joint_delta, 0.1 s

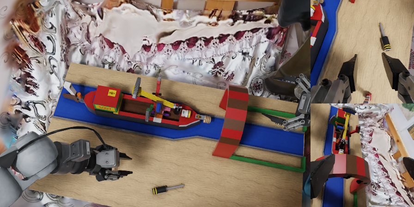R joints 70 4 -97 106 54 -3 -49, 492 -212 470, 47 73 -50, 87 -26 43, 91. L joints -49 -10 95 -121 -51 20 42, 354 139 288, 13 -63 -77, -99 -13 -6, 34. Camera 106 59 1290, 40 1 -92, 3 -100 0

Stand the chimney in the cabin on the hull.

R500500500500500500500501 L551527536476507438439499
